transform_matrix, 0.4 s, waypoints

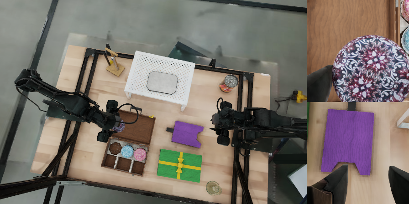R -1 -244 218, 0 46 -89, 100 0 0, 34. L -67 190 180, -3 -44 -90, -100 6 0, 61. Camera -198 -5 1147, 27 4 -96, 16 -99 0
right matrix: 0.004 1.000 0.001 -0.001 0.886 -0.004 0.464 -0.244 0.464 -0.001 -0.886 0.218; gripper: 0.034
left matrix: -0.052 -0.998 -0.025 -0.067 -0.897 0.057 -0.437 0.190 0.438 0.000 -0.899 0.180; gripper: 0.061

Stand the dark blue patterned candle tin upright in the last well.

left matrix: -0.050 -0.998 -0.031 -0.165 -0.897 0.059 -0.438 0.208 0.439 0.006 -0.899 0.113; gripper: 0.050
